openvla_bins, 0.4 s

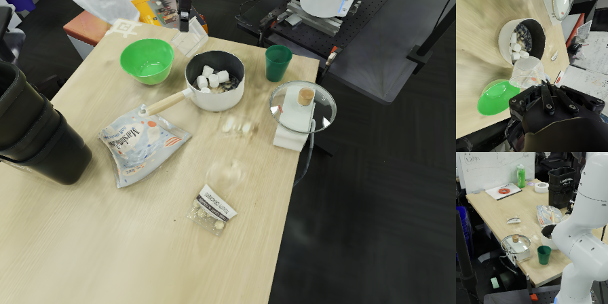R -105 -300 596, -3 97 26, 26 26 -93, 5. Camera 577, -1 -47 -88

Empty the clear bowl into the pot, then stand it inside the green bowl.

109 122 133 126 71 132 0
